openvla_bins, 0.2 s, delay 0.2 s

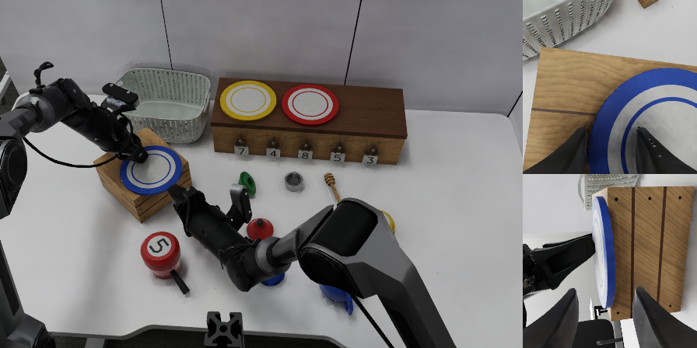R -155 46 964, -64 -49 60, 12 71 70, 37. L -251 -44 1028, 37 36 86, 75 42 -50, 31. Camera 891, 0 -61 -79

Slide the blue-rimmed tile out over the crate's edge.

128 128 128 128 128 128 95 128 128 128 128 128 128 76
